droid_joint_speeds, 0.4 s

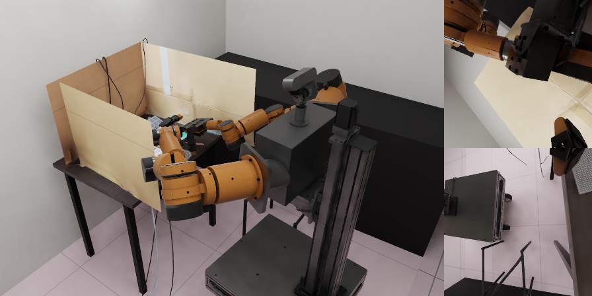R joints 159 -102 9 33 -1 -67 -84, 716 -85 26, -26 21 -94, -71 63 33, 150, tips -94 -45 167, -183 -206 116, -161 -230 108, -37 -90 43, -19 -109 35. L joints -149 -96 -90 31 -2 -38 68, 781 -68 152, 4 -94 33, 11 -33 -94, 151, tips -95 47 167, -184 208 114, -160 230 106, -37 91 41, -18 109 34. Torso joints 407. Base. Camera -611 1163 1267, 55 -62 -56, -75 -66 0

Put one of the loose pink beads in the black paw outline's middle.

[0.00, 0.00, 0.00, -0.01, 0.00, 0.00, 0.00, 0.00, 0.000, 0.000, 0.000, 0.000, 0.000, 0.000, 0.000, 0.000, 0.000, 0.000, 0.000, 0.000, 0.000, 0.000, 0.000, -0.02, 0.00, -0.03, -0.06, 0.01, 0.04, 0.02, 0.00, 0.000, 0.000, 0.000, 0.000, 0.000, 0.000, 0.001, -0.001, 0.002, 0.000, 0.000, 0.000, 0.000, 0.000, 0.000, 0.000, 0.000, 0.000, 0.000]
